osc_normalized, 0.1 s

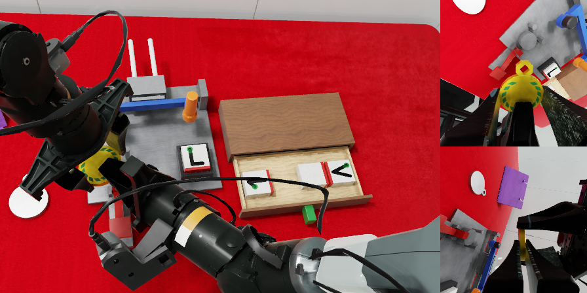R 259 41 153, 67 69 -26, 8 28 96, 7. L 272 56 153, -3 -23 -97, 76 -64 12, 55. Camera 4 4 690, 46 -17 -87, -11 -99 13

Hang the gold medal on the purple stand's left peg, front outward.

[0.000, 0.000, 0.000, 0.000, 0.000, 0.000, 0.49, 0.000, 0.000, 0.000, 0.000, 0.000, 0.000, 0.18]
